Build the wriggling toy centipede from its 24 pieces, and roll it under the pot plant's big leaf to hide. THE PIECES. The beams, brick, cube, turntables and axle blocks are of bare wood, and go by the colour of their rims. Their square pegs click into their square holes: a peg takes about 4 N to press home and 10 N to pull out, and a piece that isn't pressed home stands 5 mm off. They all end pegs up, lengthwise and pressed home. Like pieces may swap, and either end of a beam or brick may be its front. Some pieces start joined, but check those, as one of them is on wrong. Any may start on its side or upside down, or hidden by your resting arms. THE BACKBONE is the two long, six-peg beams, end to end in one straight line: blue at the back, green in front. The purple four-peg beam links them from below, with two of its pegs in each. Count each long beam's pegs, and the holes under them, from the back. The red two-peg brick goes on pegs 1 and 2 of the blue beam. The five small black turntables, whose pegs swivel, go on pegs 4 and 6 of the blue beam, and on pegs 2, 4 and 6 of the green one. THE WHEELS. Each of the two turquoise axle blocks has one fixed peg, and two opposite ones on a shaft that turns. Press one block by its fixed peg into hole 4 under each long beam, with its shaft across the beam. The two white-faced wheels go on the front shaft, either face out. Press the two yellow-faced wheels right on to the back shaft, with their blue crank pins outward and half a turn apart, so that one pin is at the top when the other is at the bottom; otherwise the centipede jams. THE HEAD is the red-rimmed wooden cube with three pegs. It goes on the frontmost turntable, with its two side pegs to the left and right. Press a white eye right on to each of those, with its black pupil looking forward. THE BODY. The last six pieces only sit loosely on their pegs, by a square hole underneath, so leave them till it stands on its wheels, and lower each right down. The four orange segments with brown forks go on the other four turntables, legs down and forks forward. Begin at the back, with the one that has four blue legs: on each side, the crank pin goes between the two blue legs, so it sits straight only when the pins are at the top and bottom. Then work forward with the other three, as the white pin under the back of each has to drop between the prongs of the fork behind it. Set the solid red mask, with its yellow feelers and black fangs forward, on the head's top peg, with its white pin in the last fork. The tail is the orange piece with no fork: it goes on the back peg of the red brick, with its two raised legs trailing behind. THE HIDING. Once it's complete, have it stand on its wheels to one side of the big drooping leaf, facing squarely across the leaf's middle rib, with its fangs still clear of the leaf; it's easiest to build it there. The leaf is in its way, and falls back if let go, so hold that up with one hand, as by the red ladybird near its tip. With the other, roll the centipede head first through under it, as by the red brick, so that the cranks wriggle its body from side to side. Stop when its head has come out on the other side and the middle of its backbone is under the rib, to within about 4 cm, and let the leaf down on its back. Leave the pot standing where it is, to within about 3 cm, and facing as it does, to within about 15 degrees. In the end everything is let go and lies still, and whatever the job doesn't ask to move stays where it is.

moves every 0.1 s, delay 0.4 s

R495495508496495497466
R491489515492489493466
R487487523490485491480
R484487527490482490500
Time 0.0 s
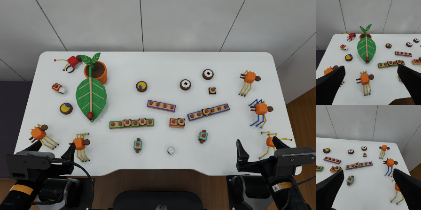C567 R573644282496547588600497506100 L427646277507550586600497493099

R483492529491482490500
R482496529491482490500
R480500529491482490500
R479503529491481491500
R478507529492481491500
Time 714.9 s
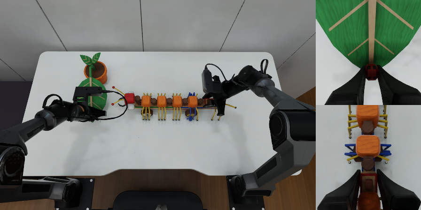C567 R550691331457590500502502600031 L431698317498597523600502499020

L501458496506500500490
L500457498506500500490
L500456501506500499490
L500456504506500499490
L500455506507500500490
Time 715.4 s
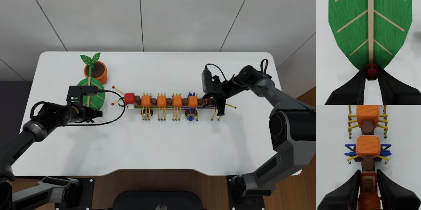C567 R550691331457590500502502600031 L431685314498595530600502499020

L501455509507500499490
L501454512508500499490
L501455515508500499490
L500454518509500499490
L500455522510500499490
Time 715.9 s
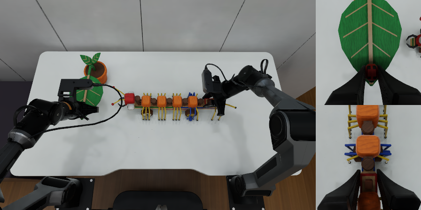C567 R550691331457590500502502600031 L431670315498593536600503499020

L500455524511500499490
L500466519509500499490
L500479513506500499490
L501490507
L501494504
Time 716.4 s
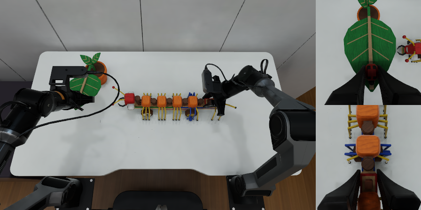C567 R550691331457590500502502600031 L431655320498591542600503499020

L501495504
L501495504
L501495504
L501495504
L501495503
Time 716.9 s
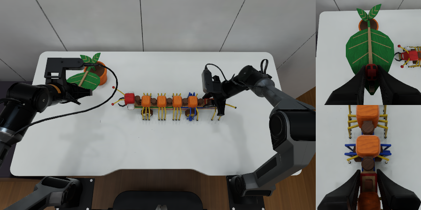C567 R550691331457590500502502600031 L431651323498589546600503498020

L501496503
L501497502
L501497502
L501497502
L501498502
L501498501
L501498501
L501498501
L501498501
L501498501
L501498501
L501498501
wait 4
R489500500
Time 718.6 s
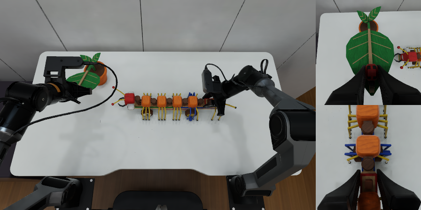C567 R550691331457590500503502600031 L431650324498588547600503498020

R479501500
R470501500
R467500500
R466500500
R465500501
R465500501
R465500501
R466500501500501501490
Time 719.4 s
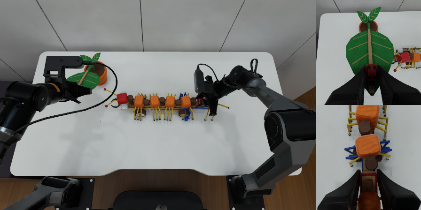C567 R540691330458591499502502600031 L431650324498588547600503498020

R466500501
R465500501
R465500501
R465500501
R466500501
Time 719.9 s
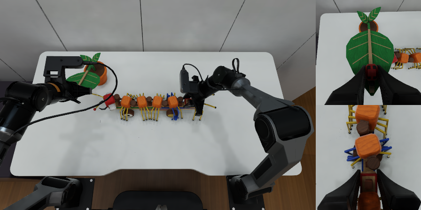C567 R527692330458591499502502600031 L431650324498588547600503498020

R465500501
R464500502
R464500502
R465500502501501501490
R466500502
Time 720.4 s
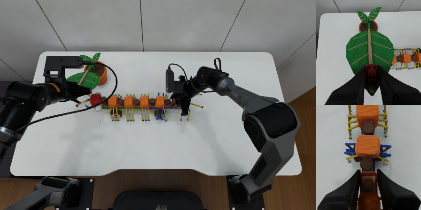C567 R513691330458591498501502600031 L431650324498588547600503498020

R467500503
R467500503
R466500503
R466499503
R466499503
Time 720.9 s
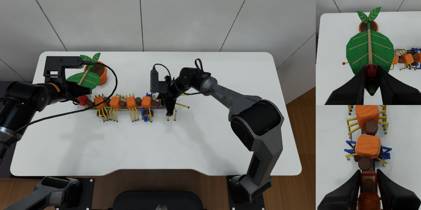C567 R500691330458591498500502600031 L431650324498588547600503499020

R466499503500503501490
R467499503500503501490
R466499503500503501490
R466500503500503501490
R477500503500503501490
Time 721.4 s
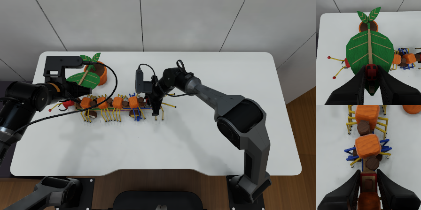C567 R486691330458591498499502600031 L431650324498588547600503499020

R480500503500503501490
R481500503500503501490
R479500503500503501490
R484500502500503501490
R487500503500503501490
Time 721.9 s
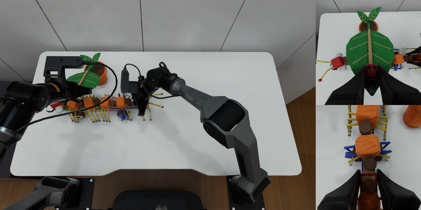C567 R475691330458591498499502600031 L431650324498588547600503499020

R489500503500503501490
R488500503500503501490
R488500503500503501490
R488501503500503501490
R489501503500503501490
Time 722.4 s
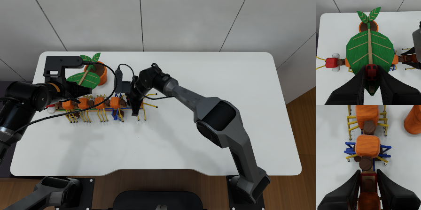C567 R470691329458591497499503600031 L431650324498588547600503499020

R490501503500503501490
R493501504500503501490
R495501504500503501490
R497501503500503501490
R497501504500503501490
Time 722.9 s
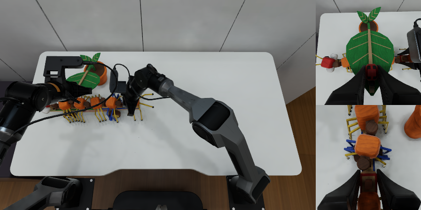C567 R466691329458591497499503600031 L431650324498588547600503499020

R497501504500503501490
R497501503500503501490
R498501503500503501490
R498501504500503501490
R498501504501503501490
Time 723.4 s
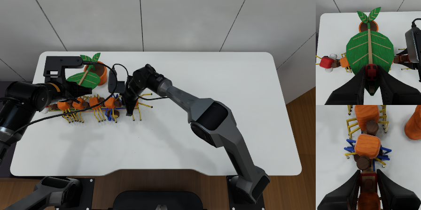C567 R465691329458591497499503600031 L431650324498588547600503499020

R498501503501503501490
R498501504500503501490
R498501503500503501490
R498501503501503501490
R498501504501503501490
R498501503500503502490
R498501504500503502490
R498501504501503501490
R498501504501503501490
R498501503500503501490
R498501503500503502490
R498501503501503502490
R498501504501503501490
R498501504500503501490
R498501504500503501490
R498501503500503501490
R498501503500503501490
R498501504501503502490
R498501504500503501490
R498501503500503501490
R498501503500503501514
R498501503501503501513
R498501504501503502511
R498499504
R498499505
R497497505502501502500
R497496506502501502500
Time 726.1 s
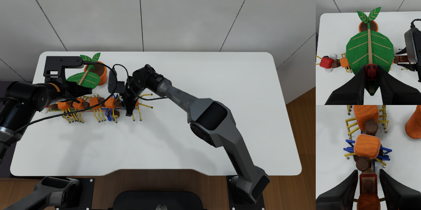C567 R465692329459591496501504600042 L431650324498588547600503499020

R497496506502501502500
R497496506502501502500
R497496506502501502500
R497495506502501503500
R497495506502501503500
R497495506502501502500
R497495506502501502500
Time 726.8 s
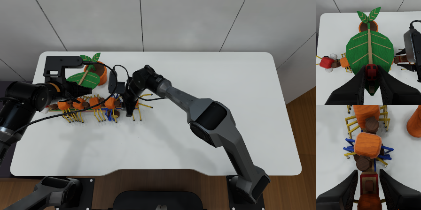C567 R465693329459591496501505600042 L431650324498588547600503499020

R497495506502501503500
R497496506502502503500
R497496506503502502500
R497496506502501502500
R497496506502501503500
R497495506503501503500
R498495506503502502500
R497496506502502502500
R497496505502502503500
R497495506503501503500
R498496506503501502500
R497495506503501503500
R497495506503501503500
R497495506503501503500
R497495506503501503500
R497495506503501503500
R497495506502501502500
R502490503501501501500
R506485499500500500500
R511474500
R515465501
R523462503
R530461504
R525473505
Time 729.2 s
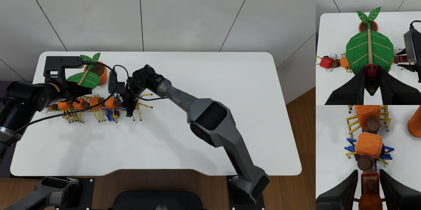C567 R466691328460591495500506600042 L431650324498588547600503499020

R530481506 L500506496499500500490
R536487504 L500512493498500500490
R537489503 L500515491
R536491505 L500519489497500501490
R535492505 L500521489497501501490
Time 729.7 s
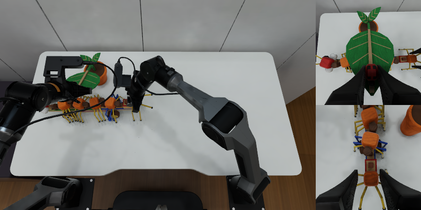C567 R474679328460591495500506600042 L431650324498588547600503499020

R523494505502501502500 L500523489497501501490
R511495506502501502500 L499524489497501501490
R503495506502501503500 L499525491
R500495505502501503500 L499524492498501501490
R499495504502501502500 L499525493498501501490
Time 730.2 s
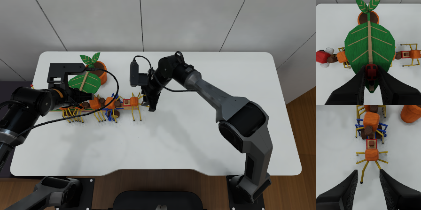C567 R489677328461592493500507600042 L431658319498591541600502500020

R499494504502502502500 L499525494497501501490
R499494504502502502500 L499528494497502501490
R500494505502502502500 L499529495496502501490
R500495505502502502500 L499528496496502501490
R500495505502502502500 L499525497496502501490
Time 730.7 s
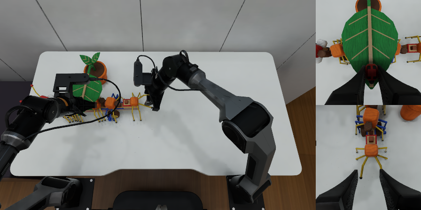C567 R490677328461592493499507600042 L431667316499593538600501500020

R500495505502502502500 L499521498497502502490
R500495505502502502500 L499514499
R499495504502502502500 L498512499
R500495504 L498511499
R500497503 L498512499499502502490
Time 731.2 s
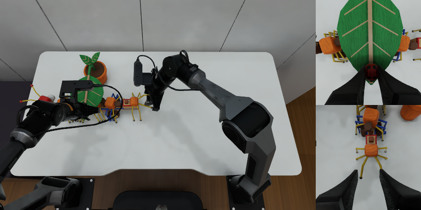C567 R490677328461592493499507600042 L432677314499594533600501500020

R500498502 L498512499498503502490
R500498502 L498511499498503502490
R500498502 L497510499499503502490
R500499502 L497509499499503502490
R500498502 L497507499499503502490
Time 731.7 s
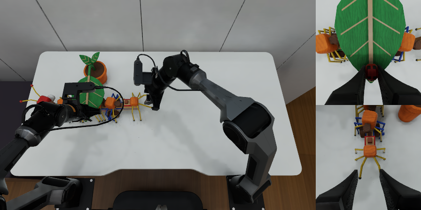C567 R490676328460591495500505600042 L432680314499595532600500501020

R500498502 L498505499499503502490
R500498502 L498504499
R500498502 L498503499
R500498502 L498503499
R500499502 L498503499
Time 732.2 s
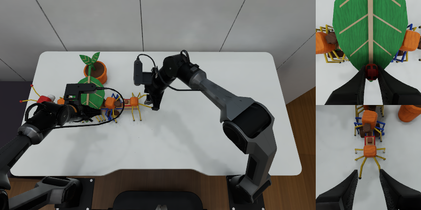C567 R490676328460591495500505600042 L432683314499595530600501500020

R500499502 L498503499
L498503499
L498502499
L498502499
hold
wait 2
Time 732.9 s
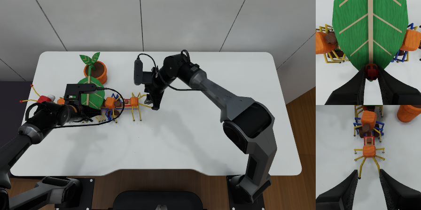C567 R490676329459591495500505600042 L431683314499595530600501500020

L500501500500501501526
L500500500500501501526
L500500500500501501521
L499501497
L499502496
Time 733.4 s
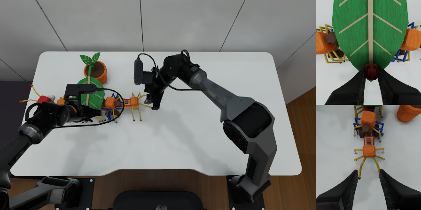C567 R490676329459591495500505600042 L431683314499595530600501499024

L499502496
L499502496
L499502496
L498502496
L498502496
L498502496
L498502496
L498502496
L498502496
L498502496
L499502496
L499501497
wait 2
